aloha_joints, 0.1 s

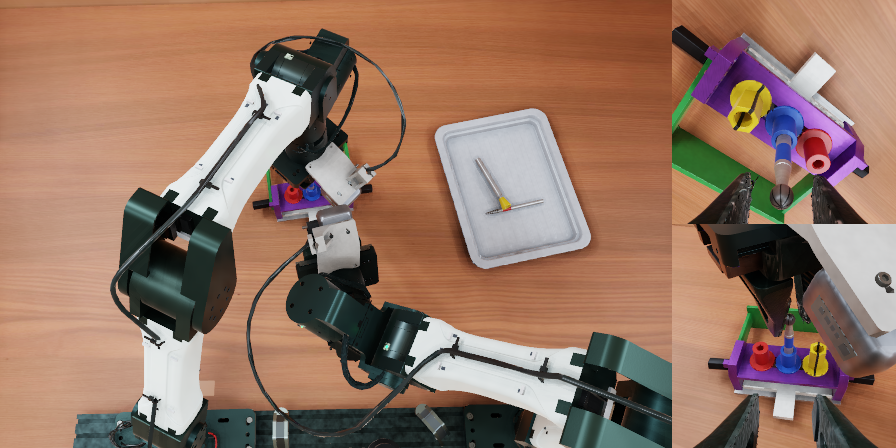R joints 66 89 41 13 45 28, 267 44 147, 89 22 -40, 23 -97 -1, 24. L joints -27 122 108 -76 1 109, 366 67 114, -2 0 -100, -71 71 1, 27. Camera 17 19 892, 33 1 -95, -2 -100 -2
[-0.470, 2.130, 1.877, -1.329, 0.011, 1.900, 0.31, 1.147, 1.550, 0.707, 0.220, 0.789, 0.488, 0.28]

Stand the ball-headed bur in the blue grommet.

[-0.465, 2.135, 1.888, -1.339, 0.015, 1.532, 0.31, 1.147, 1.550, 0.707, 0.220, 0.789, 0.488, 0.27]
